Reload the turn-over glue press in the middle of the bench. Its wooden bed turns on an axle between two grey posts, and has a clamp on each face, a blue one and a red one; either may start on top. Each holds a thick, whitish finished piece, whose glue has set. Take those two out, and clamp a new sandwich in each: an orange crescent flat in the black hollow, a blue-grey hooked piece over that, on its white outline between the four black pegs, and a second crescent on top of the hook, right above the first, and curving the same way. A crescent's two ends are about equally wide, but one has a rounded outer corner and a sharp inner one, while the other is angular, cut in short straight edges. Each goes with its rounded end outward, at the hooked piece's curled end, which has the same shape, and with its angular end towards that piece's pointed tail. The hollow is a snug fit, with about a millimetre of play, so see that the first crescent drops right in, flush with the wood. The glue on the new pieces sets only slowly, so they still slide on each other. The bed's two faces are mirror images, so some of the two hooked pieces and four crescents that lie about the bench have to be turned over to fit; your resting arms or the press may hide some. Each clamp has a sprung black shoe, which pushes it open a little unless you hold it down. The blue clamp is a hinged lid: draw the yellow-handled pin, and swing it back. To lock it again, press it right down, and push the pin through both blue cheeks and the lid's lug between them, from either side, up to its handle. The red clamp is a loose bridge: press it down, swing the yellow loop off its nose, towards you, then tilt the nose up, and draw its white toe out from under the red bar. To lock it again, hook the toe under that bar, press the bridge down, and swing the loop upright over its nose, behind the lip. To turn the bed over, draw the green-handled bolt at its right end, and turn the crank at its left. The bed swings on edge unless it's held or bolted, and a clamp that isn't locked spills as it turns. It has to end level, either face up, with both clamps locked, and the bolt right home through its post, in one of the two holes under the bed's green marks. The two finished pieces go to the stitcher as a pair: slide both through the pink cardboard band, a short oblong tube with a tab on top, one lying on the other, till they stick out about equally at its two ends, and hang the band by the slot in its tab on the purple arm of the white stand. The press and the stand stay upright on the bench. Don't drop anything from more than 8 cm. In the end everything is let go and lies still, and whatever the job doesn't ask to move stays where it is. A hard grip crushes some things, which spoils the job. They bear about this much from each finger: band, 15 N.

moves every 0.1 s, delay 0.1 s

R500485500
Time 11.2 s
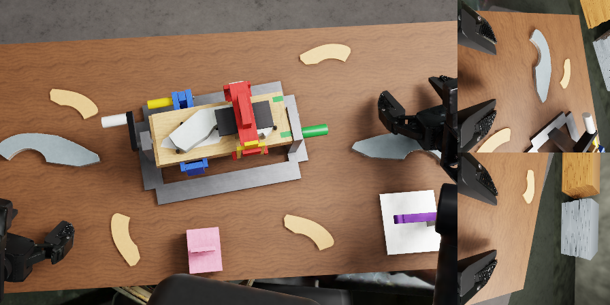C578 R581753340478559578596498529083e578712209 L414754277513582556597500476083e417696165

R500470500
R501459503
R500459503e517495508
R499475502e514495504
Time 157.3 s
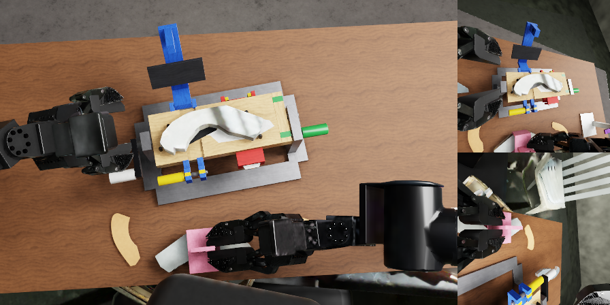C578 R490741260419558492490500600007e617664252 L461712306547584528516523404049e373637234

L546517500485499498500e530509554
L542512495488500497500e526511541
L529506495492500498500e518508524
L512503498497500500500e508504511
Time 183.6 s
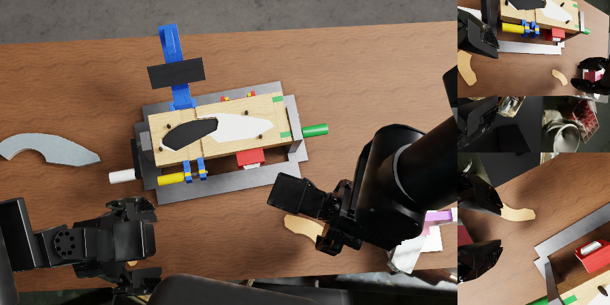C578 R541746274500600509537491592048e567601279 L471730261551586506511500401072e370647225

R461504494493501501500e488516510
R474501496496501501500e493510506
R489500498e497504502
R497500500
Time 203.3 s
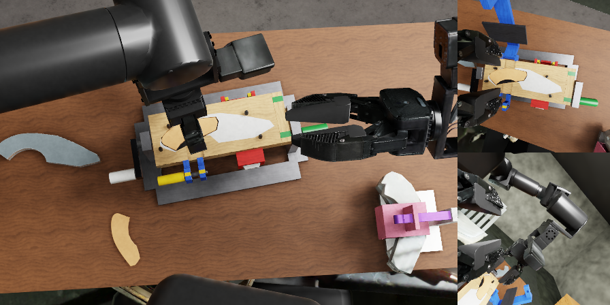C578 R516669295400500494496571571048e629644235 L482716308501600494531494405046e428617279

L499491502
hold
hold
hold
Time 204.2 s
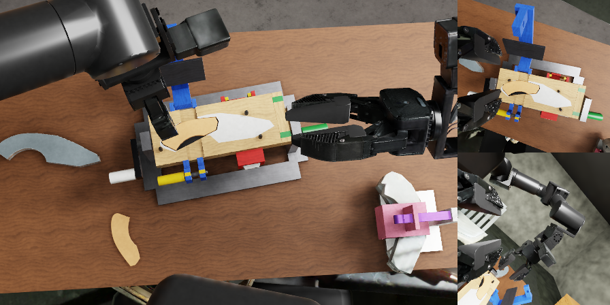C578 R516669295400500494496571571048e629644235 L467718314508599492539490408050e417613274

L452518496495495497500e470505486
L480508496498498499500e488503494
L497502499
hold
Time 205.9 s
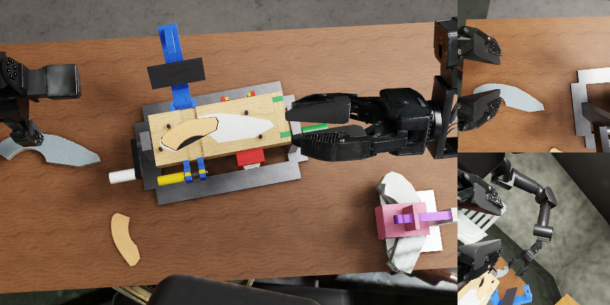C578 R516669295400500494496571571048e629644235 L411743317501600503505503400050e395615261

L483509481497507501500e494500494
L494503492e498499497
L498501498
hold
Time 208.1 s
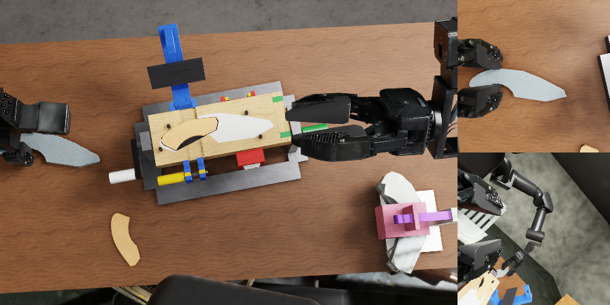C578 R516669295400500494496571571048e629644235 L405757310500600500496500400028e394622262

L502481500
L513467501
L524459500
L518472502
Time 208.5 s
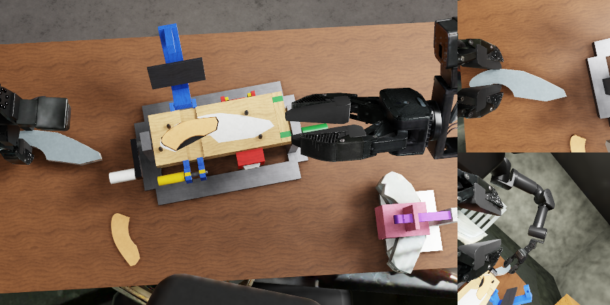C578 R516669295400500494496571571048e629644235 L409748309501600499497499400028e393617260

L506489504
hold
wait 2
L513482499
L526464500
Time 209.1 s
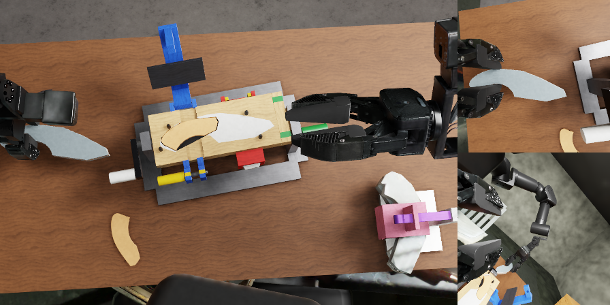C578 R516669295400500494496571571048e629644235 L412743310501600499497499400028e395611259

L535454504
L534454504
L534454502
L534454503
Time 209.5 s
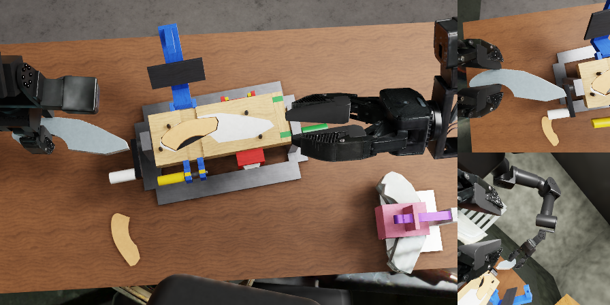C578 R516669295400500494496571571048e629644235 L425726309501600499497499400028e400601256

L534455503
L534455503
L534455502
L534454502
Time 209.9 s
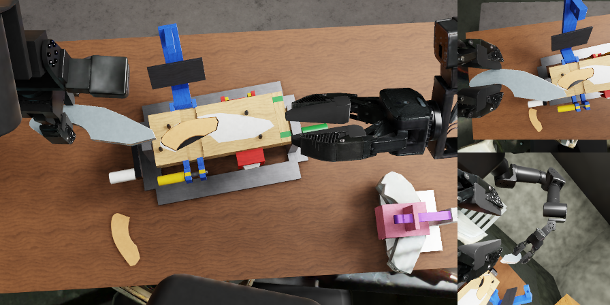C578 R516669295400500494496571571048e629644235 L438708310501600499497499400028e406591253

L534455502
L534454503
L521472503
L507490503
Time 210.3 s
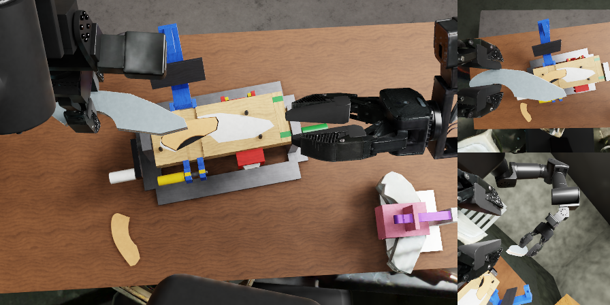C578 R516669295400500494496571571048e629644235 L451691310501600499497499400028e414584250

hold
hold
L504504503500498500490e504502505
L515515511501495500490e511509518
L530530518502492499490e519520534
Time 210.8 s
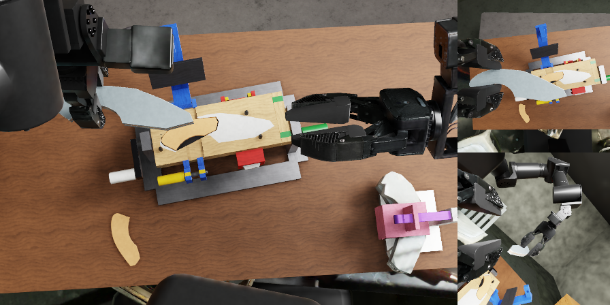C578 R516669295400500494496571571048e629644235 L453691312501600501499501400028e416585252

L542545516501489498490e525531544
L549554507498488499490e530541548
L552558493495489500490e531548546
L550554482494491499490e529549538
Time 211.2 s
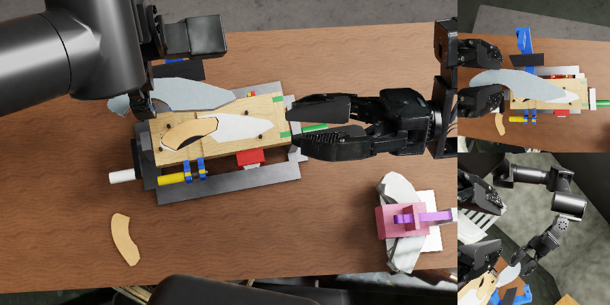C578 R516669295400500494496571571048e629644235 L469709318501600502516502401028e426596267

L541543476493493499490e523542527
L526527481495496500490e515528516
L512512492e507513507
L504502499
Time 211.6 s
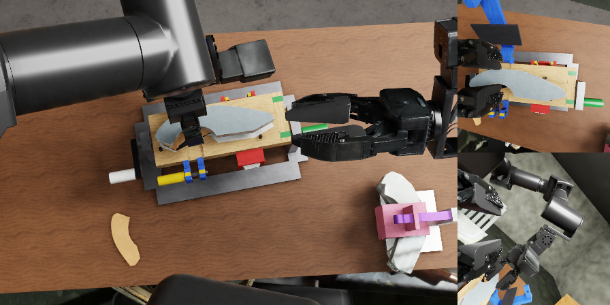C578 R516669295400500494496571571048e629644235 L482723310501600495525495403028e434610278

hold
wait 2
L501505500
L500510499499500501490
L500513498
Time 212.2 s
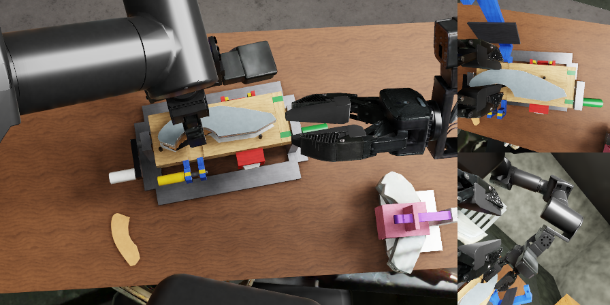C578 R516669295400500494496571571048e629644235 L483725310501600495525495403028e434612278

L499513499e497518506
L498510500500500501490e494518506
L501507498
L501504499500500500514
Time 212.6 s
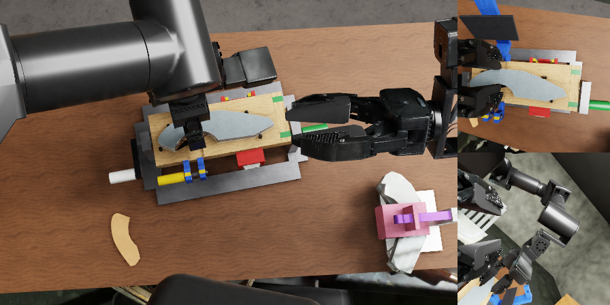C578 R516669295400500494496571571048e629644235 L482729310499600494525494403028e434617280

L500502500500500500512
L500501500500500500509
hold
hold
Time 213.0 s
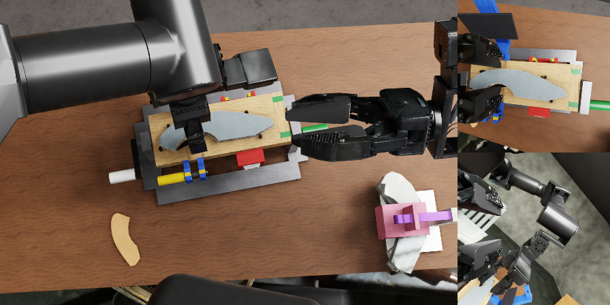C578 R516669295400500494496571571048e629644235 L482729310499600494525494403038e434617280

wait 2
L500493501
L500486500
L501474500500500500505e494492497
L501466500500500500505e493489495
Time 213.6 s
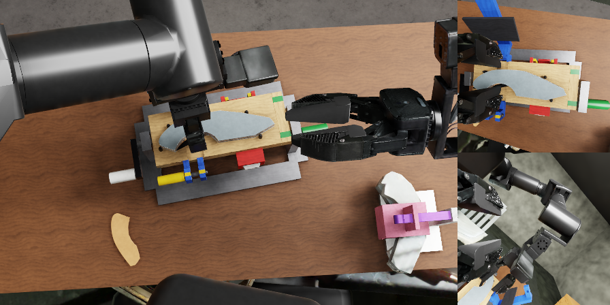C578 R516669295400500494496571571048e629644235 L482726310499600494525495403039e434615279

L502461501500500499510
L501459501500501499508
L500475502501500500506
L500491502
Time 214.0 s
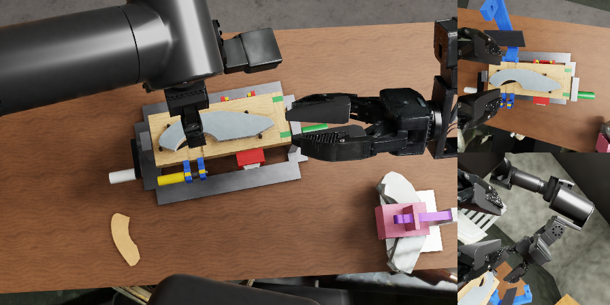C578 R516669295400500494496571571048e629644235 L482712310499600494525494403048e432610277

hold
hold
hold
L493484490
L487469481
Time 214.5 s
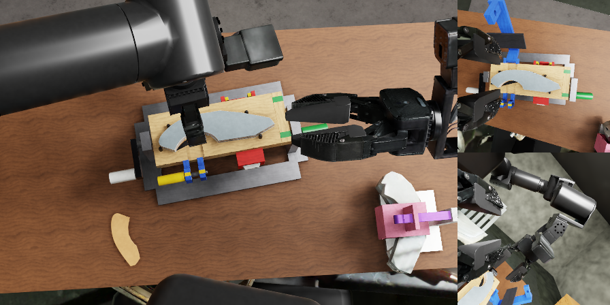C578 R516669295400500494496571571048e629644235 L482710309499600494525494403050e431608276

L485461480
L484462480
L491477489e490479484
L498492497e499488492
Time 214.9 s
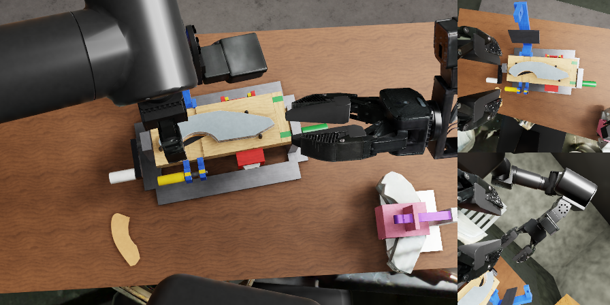C578 R516669295400500494496571571048e629644235 L476696301499600494525494403050e424600270

hold
hold
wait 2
L496503501501502501500e499500499
L486509505504505504500e498498498
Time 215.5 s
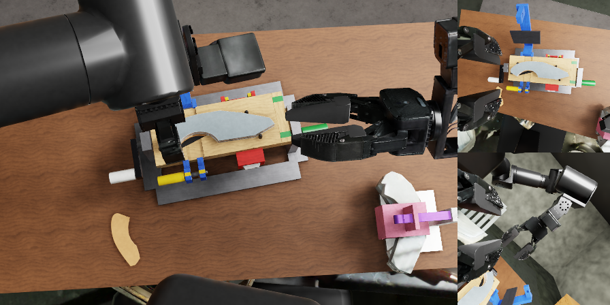C578 R516669295400500494496571571048e629644235 L476696301499600494524495403050e424597268

L473517510508509508500e497496496
L461522513511513512500e496494494
L454525511512517514500e496493493
L453526506511522514500e494491491
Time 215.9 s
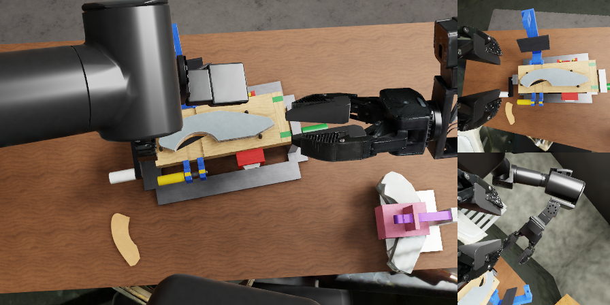C578 R516669295400500494496571571048e629644235 L464703305486599509508510401050e423595266

L455526497508525513500e493491490
L460526487506526511500e492490489
L467526474502527508500e492490488
L475525461498526505500e492490487
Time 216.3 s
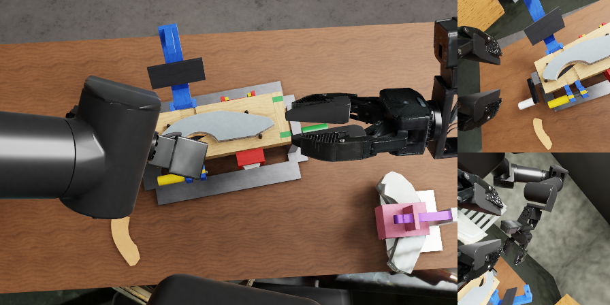C578 R516669295400500494496571571048e629644235 L448714303477593527469520407050e420592262

L483523453496523501500e492491488
L490520448494520499500e493492489
L494515450494516498500e494494491
L498510459495512498500e496495493
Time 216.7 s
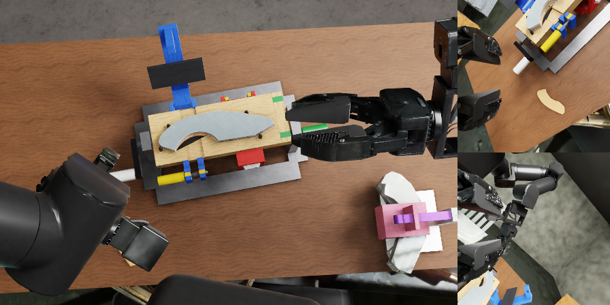C578 R516669295400500494496571571048e629644235 L443723284485595528440514421050e418589258

L499505474496507498500e497497495
L500502490498503499500e498498497
hold
hold
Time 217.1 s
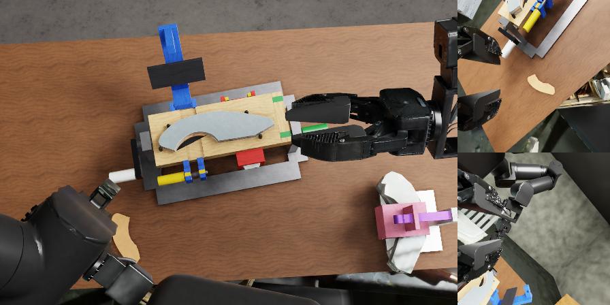C578 R516669295400500494496571571048e629644235 L442725275490596525433512426050e417587256

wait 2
L502503500500501500500e502502503
L509512499497505498500e506506509
L516522498494510497500e511511516
L515531493491513497500e515516522
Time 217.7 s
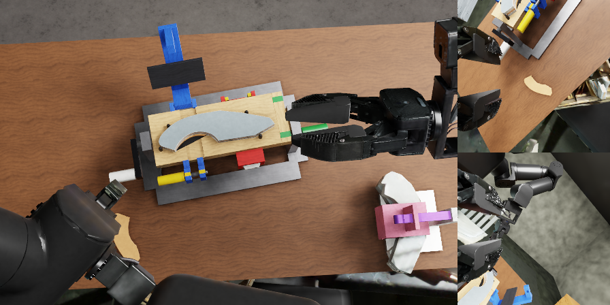C578 R516669295400500494496571571048e629644235 L445728275493597523429512430050e418589259

L513537486488516498500e517521525
L506538480487517499500e518523525
L501535477488517500500e517523522
L496528478490514501500e514519517
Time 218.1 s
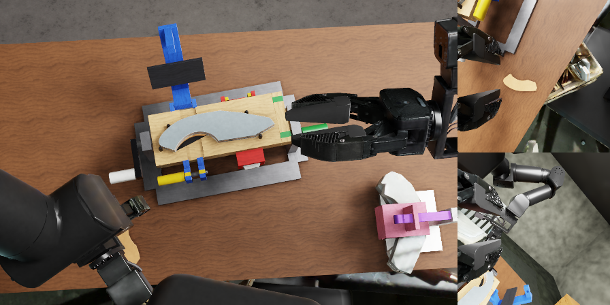C578 R516669295400500494496571571048e629644235 L451742270500600508415505448050e425596267

L496517484493509501500e509513510
L497507493497504501500e503505504
L499502499
hold
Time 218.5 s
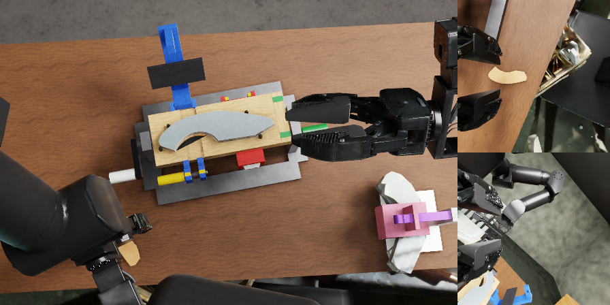C578 R516669295400500494496571571048e629644235 L450748264500600500410500457050e428601272

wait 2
L499506500500500500496
L499512499
L500513499e481520506
L500513498e475522504
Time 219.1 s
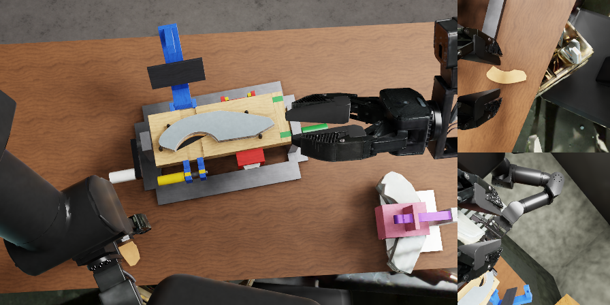C578 R516669295400500494496571571048e629644235 L449751265499600500409499458047e427605273

L502514498
L502514498
L502513499e488519504
L502510499e484516501
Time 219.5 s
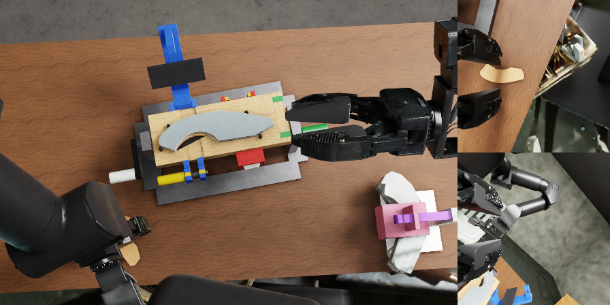C578 R516669295400500494496571571048e629644235 L449756264499600500409499458046e422612275

L502507498
L502503500500500499475
L502500501500500499475
L501499501500499499480
